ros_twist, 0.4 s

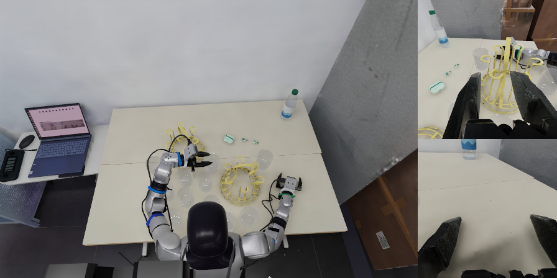R 344 -412 19, 89 -40 -22, -38 -92 10, 82. L 350 -10 251, 12 -96 -26, -99 -12 -2, 33. Camera -129 -6 1128, 55 -1 -83, -6 -100 -3

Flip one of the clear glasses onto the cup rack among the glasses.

right_twist: {linear: {x: 0.000, y: 0.000, z: 0.000}, angular: {x: 0.00, y: 0.00, z: 0.00}}
right_gripper: {position: 0.082}
left_twist: {linear: {x: -0.030, y: -0.101, z: 0.025}, angular: {x: 0.01, y: 0.05, z: -0.30}}
left_gripper: {position: 0.032}
